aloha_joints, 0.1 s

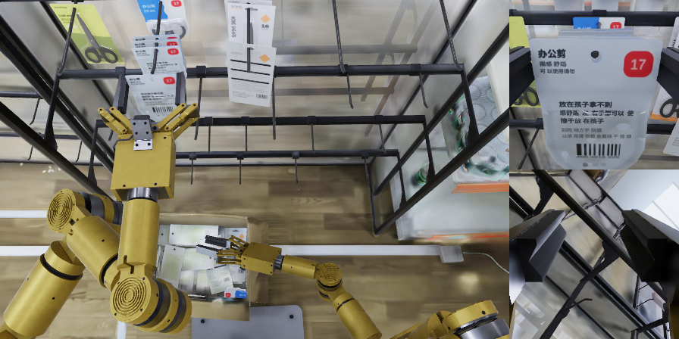R joints -103 96 82 -77 88 45 114, 326 101 597, 31 93 -22, -60 36 71, 43. L joints -22 113 -31 -85 -12 134 -68, 487 110 1255, 98 1 -18, 0 -100 -1, 83. Camera 68 -50 1909, 35 -1 -94, -5 -100 -1
[-0.377, 1.978, -0.536, -1.485, -0.215, 2.341, -1.180, 0.91, -1.797, 1.678, 1.429, -1.338, 1.527, 0.781, 1.990, 0.48]

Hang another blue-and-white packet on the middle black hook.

[-0.371, 1.973, -0.526, -1.490, -0.207, 2.336, -1.183, 0.77, -1.797, 1.678, 1.429, -1.338, 1.527, 0.781, 1.990, 0.49]
